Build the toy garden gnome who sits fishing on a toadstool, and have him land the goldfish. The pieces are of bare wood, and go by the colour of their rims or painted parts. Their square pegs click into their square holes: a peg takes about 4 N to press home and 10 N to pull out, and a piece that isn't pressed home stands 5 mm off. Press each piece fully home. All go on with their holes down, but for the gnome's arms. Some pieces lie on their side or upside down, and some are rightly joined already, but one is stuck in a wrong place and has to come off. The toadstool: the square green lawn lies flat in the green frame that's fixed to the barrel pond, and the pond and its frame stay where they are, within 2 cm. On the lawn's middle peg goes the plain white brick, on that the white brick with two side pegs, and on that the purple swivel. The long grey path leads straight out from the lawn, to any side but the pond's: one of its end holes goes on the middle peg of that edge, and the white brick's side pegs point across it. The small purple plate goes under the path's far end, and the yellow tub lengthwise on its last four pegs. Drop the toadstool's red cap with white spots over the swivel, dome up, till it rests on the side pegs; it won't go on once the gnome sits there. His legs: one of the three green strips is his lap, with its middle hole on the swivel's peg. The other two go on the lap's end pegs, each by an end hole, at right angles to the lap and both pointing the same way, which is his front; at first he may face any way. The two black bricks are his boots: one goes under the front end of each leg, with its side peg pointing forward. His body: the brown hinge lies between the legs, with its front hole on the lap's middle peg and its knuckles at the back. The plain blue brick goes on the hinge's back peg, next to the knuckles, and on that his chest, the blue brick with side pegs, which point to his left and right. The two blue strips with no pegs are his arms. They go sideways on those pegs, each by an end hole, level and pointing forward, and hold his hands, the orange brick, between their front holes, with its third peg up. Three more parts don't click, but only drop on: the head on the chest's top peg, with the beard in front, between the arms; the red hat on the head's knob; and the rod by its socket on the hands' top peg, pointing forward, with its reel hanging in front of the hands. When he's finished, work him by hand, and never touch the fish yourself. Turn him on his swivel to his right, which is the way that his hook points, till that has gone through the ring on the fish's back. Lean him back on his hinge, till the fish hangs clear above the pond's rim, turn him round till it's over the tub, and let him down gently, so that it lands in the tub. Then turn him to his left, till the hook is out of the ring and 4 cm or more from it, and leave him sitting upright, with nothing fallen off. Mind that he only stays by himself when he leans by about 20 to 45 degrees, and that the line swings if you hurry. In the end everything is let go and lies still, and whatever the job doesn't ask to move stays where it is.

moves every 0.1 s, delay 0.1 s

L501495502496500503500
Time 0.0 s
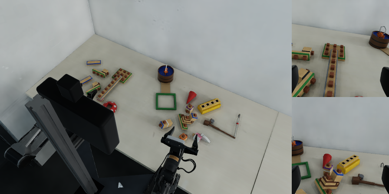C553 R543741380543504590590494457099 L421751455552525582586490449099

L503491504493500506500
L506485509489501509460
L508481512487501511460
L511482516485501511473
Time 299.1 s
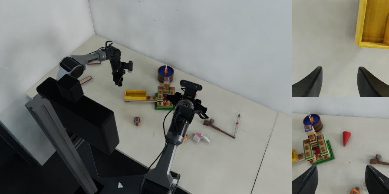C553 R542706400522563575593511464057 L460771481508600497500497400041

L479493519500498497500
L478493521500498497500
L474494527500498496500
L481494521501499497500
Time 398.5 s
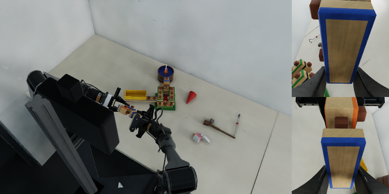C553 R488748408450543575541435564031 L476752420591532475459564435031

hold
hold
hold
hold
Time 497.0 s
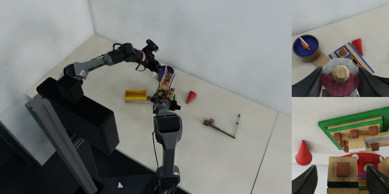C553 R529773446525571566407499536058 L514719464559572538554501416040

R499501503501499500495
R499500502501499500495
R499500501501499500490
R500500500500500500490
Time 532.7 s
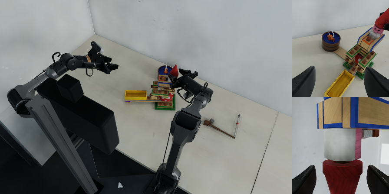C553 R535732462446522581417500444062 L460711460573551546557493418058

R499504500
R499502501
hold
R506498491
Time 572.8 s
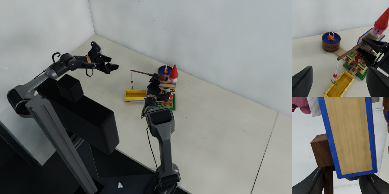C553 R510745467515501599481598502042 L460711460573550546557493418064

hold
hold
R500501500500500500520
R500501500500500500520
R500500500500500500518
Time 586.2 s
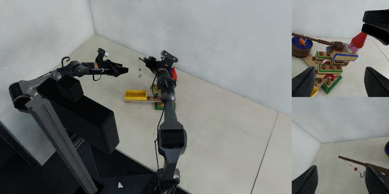C553 R509708460482535592580560493057 L474712453586536537550460423058

R512489494495487479500 L532498492481496482500
R514493494494488478500 L531498493481496482500
R517496495493488478500 L531500494481495483500
R519497495493488478500 L530502494481494484500
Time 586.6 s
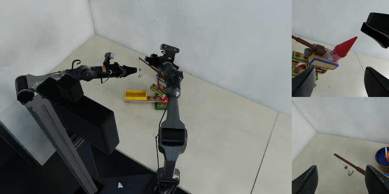C553 R513702459478543588592540504057 L485713451590526534543436436058

R522502499493488479500 L529504495481493485500
R524506503492489480500 L528506496481491486500
R518508502493493486500 L527509497481490486500
R511507499495497493500 L527511498482490486500
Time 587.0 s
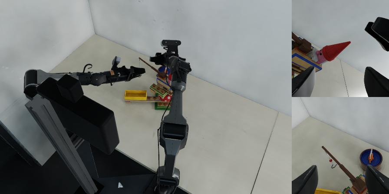C553 R519701460477553582597519515057 L495716449591519537536418456058

R505505497497499498500 L527512497482489486500
R503502498 L527514496483488486500
R503502498 L526517495484486486500
R503502498 L526519495484485486500
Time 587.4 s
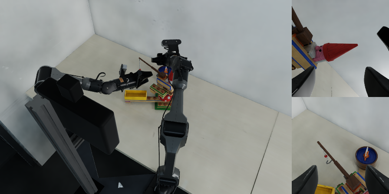C553 R520702460478555580597515517057 L504723448587516546529407478058

R503501498 L524523494486484486500
R502501499 L522527492487483487500
L515518494492488490500
L513519493494488490500
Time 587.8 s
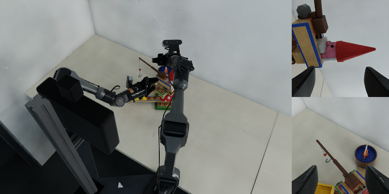C553 R521702459478556580597515516057 L512734446579514560520402496058

L514522491495488490500
L514522490496488490500
L514522491497491492500
L514518494498493493500
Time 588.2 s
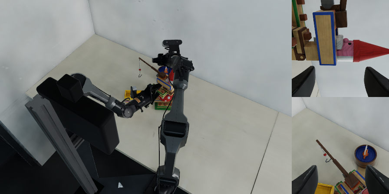C553 R521702459478556580597515516057 L516743444571510569512401503058

L514515495499495494500
L512512495499496496500
L510508495499497497500
L508502499500498497500
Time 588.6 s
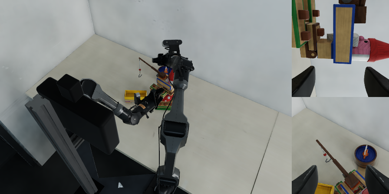C553 R521702459478556580597515516057 L519750443567508574507400505058

L507497503501499497500
L507494505502499497500
L507492506502499497500
L507491507503500497500
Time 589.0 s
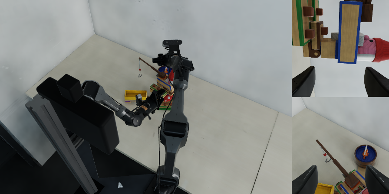C553 R521702459478556580597515516057 L521751444566507575505400505058

L507491507503500497500
L506492504502501498500
L505493501
L504494499
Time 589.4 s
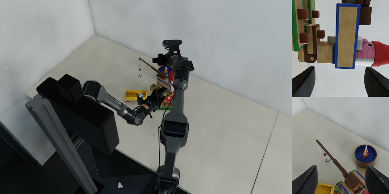C553 R521702459478556580597515516057 L522751446565505576504400503058

L504494498
L504494498
L504494498
L503495498
L502497499
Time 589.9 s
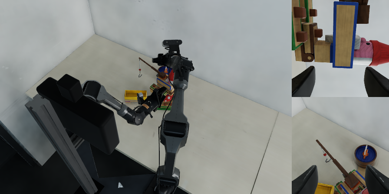C553 R521702459478556580597515516057 L523750446565504576503400503058

hold
hold
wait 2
L505499506502499499500
L510499511503499498500
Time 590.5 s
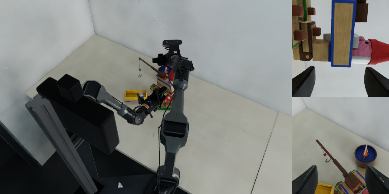C553 R521702459478556580597515516057 L523749446566503575502400502058

L509500511503499498500
L507501510
L506502508
L507501508
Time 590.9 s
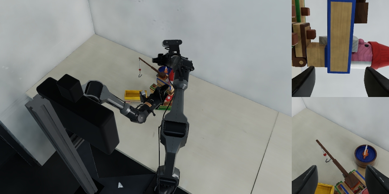C553 R521702459478556580597515516057 L526748450565500576501400500058

L507502508
L506503505
L506504505
L506504505
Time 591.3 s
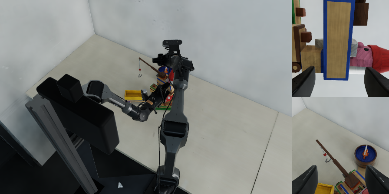C553 R521702459478556580597515516057 L528748452565499576499400500058

L505504504
L504504503
L504504503
L503504501500500501495
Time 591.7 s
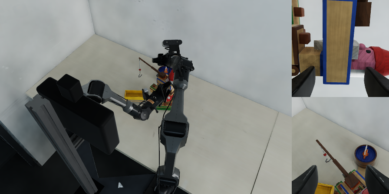C553 R521702459478556580597515516057 L529748454565499576499400500058

L502504500500500501495
L501504499500500501490
L501504500500500501490
L501504500500500501490
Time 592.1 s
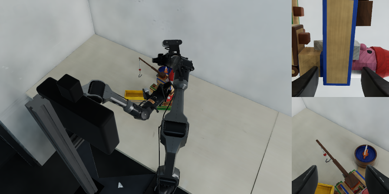C553 R521702459478556580597515516057 L530748454565499576500400500048

L501503499500500501491
L500502500500500500494
hold
hold
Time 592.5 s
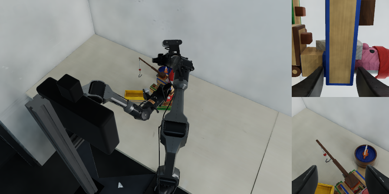C553 R521702459478556580597515516057 L530749454565500576500400499038

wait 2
L500500500499500500495
L500500500499500500495
L500500500500500500490
L500500500500500500490
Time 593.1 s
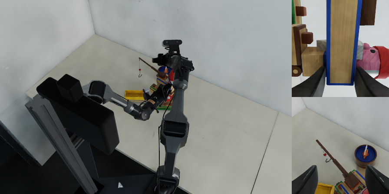C553 R521702459478556580597515516057 L530749454565500576500400499033

L500500500500500500490
L499500500500500500495
L499500500500500500495
L500500500500500500495
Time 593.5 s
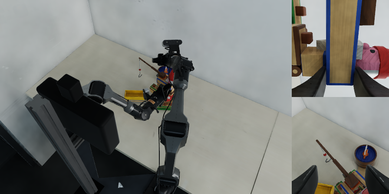C553 R521702459478556580597515516057 L530749454565500576500400499031

L500500500500500500505
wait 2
L499500500500501500500
L498500500500503500500
L498500499500506500500
L497500499500508501500
L496500499500511501500
